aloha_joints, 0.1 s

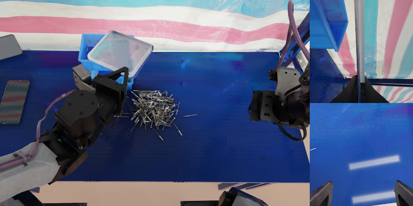R joints -26 68 58 -62 -5 -15, 231 -322 167, 32 -5 -95, -17 -99 -1, 68. L joints -39 74 21 44 -14 -91, 319 25 197, 90 -41 -14, 12 -8 99, 2. Camera 3 -16 690, 43 -6 -90, -2 -100 6
[-0.679, 1.284, 0.373, 0.764, -0.251, -1.583, 0.02, -0.446, 1.189, 1.014, -1.082, -0.096, -0.255, 0.76]

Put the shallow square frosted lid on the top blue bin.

[-0.612, 1.392, 0.406, 0.929, -0.305, -1.580, 0.00, -0.446, 1.189, 1.014, -1.082, -0.096, -0.255, 0.76]
